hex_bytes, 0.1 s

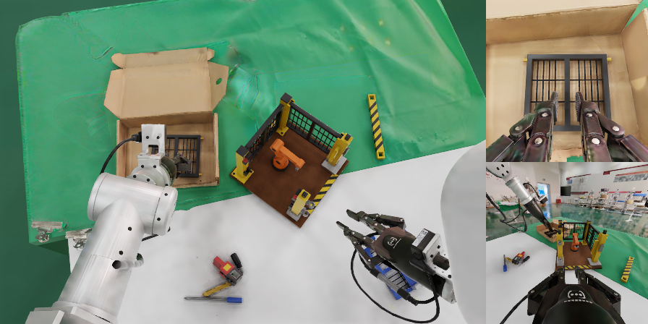R 226 881 172, -60 57 56, 68 0 74, 28. L -170 941 337, 0 87 50, 100 1 -2, 21. Camera 988, 0 94 33, 100 0 0

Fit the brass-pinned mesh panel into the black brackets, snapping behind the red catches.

800800800800800800C437FF7F7803800800800D26
